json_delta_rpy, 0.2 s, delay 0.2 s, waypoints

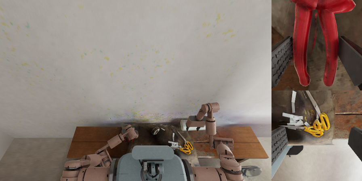R 416 -418 278, -2 -1 -100, -1 -100 1, 82. L 442 132 59, 17 -4 -99, -19 -98 0, 58. Camera -114 49 1408, 66 2 -75, 0 -100 -3

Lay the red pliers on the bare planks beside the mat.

{"right": {"position": {"x": 1.9, "y": 1.3, "z": 0.3}, "rotation": {"roll": 0.1, "pitch": -0.1, "yaw": 0.0}}, "left": {"position": {"x": -3.5, "y": 51.8, "z": -10.8}, "rotation": {"roll": -1.1, "pitch": 1.0, "yaw": 7.8}, "grip": 0.63}}
